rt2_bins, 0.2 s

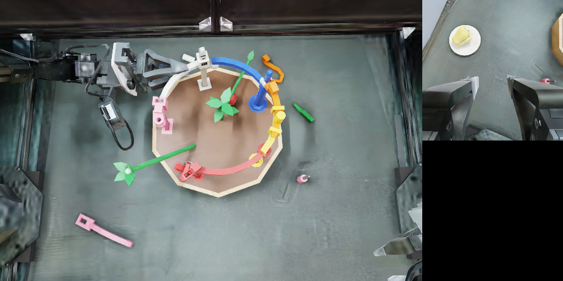R -76 -245 217, -19 47 -86, 92 38 0, 34. L 259 63 157, -9 -100 0, -1 0 100, 9. Camera 2 5 718, 22 1 -98, -1 -100 -1

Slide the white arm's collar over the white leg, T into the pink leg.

0 128 128 128 128 128 128 115 128 128 126 128 128 128 255
